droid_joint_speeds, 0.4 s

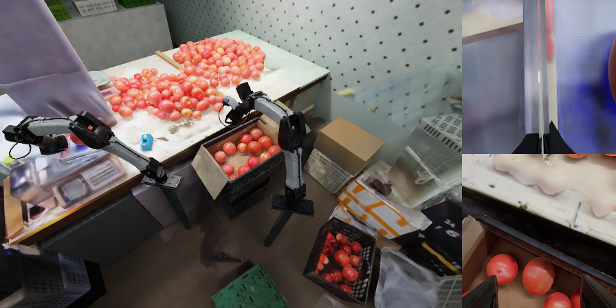R joints 42 115 108 -46 -20 -25, 350 45 205, 19 62 -76, 96 -29 0, 62. L joints 100 123 118 -70 25 59, -11 822 170, 37 31 -88, 61 -79 -2, 3. Camera -435 -122 891, 61 12 -78, 20 -98 0

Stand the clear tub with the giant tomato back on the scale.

[0.00, 0.00, 0.00, 0.00, 0.00, 0.00, 0.38, 0.08, 0.11, 0.05, 0.07, 0.01, -0.03, 1.00]
